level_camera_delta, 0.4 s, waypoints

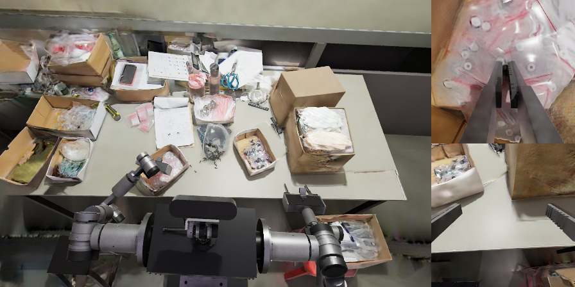R 401 1157 404, 5 62 79, 100 0 -6, 92. L -272 1268 526, 6 98 20, 96 0 -29, 6. Camera 1298, 1 88 48, 100 -2 0

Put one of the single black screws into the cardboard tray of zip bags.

L500500500500500500514
